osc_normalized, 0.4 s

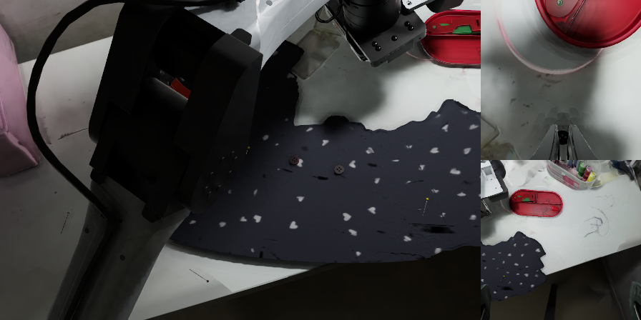R 279 -271 312, 47 1 -88, 3 -100 0, 98. L 409 -75 30, 6 -14 -99, -86 -50 2, 9. Camera -1 3 708, 38 10 -92, 3 -100 -9

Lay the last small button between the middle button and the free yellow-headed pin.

[0.000, 0.000, 0.000, 0.000, 0.000, 0.000, -1.00, -0.001, 0.002, -0.002, 0.001, 0.012, 0.003, 0.89]
